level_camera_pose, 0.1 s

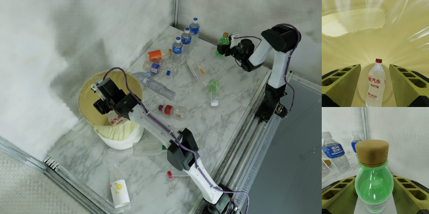R 357 931 989, -48 17 86, 87 0 49, 56. L -255 814 518, -56 65 51, 66 -2 75, 57. Camera 1029, -1 86 51, 100 1 0
R589733497452517586587500549056 L436703380444565551566498575057

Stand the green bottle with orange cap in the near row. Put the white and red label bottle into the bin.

R590732498453515587588500547049 L436702380442564551566499575058
